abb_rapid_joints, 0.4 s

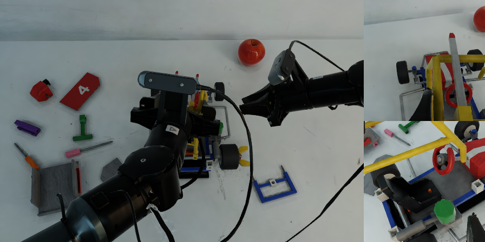R joints -1 118 -95 60 67 -84, 459 -120 169, 20 79 -58, 89 -40 -23, 17. L joints -47 99 -78 63 37 -78, 415 21 237, 85 -15 -51, -18 -98 -2, 75. Camera 97 23 684, 53 0 -85, -1 -100 0
T_ROB_R: MoveAbsJ [-0.6,117.9,-94.7,60.3,67.1,-84.1], vmax, fine, tool0;
T_ROB_R: g_MoveTo 17.2;
T_ROB_L: MoveAbsJ [-46.6,98.5,-78.2,63.0,36.9,-78.4], vmax, fine, tool0;
T_ROB_L: g_MoveTo 74.6;

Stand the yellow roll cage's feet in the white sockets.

T_ROB_R: MoveAbsJ [0.1,120.4,-91.3,61.7,65.5,-90.5], vmax, fine, tool0;
T_ROB_R: g_MoveTo 17.4;
T_ROB_L: MoveAbsJ [-51.2,107.9,-84.4,69.2,48.1,-92.0], vmax, fine, tool0;
T_ROB_L: g_MoveTo 34.2;
